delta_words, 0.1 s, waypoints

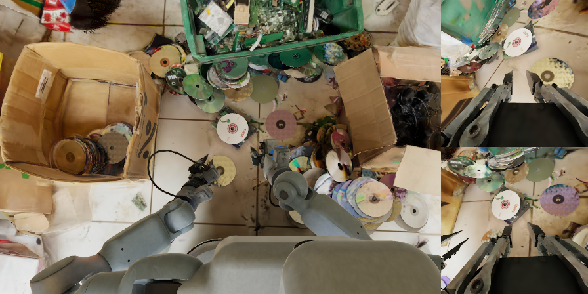R 117 1239 222, -25 81 53, 97 22 12, 31. L -48 1247 185, 27 68 68, 58 45 -68, 26. Camera 1347, -1 98 18, 100 1 0

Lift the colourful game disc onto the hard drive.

R left 30 down 10 near 20 tipaway 1 ccw 3 tipright 2 close 6 L left 5 near 15 tipnear 8 ccw 17 tipright 11 close 1
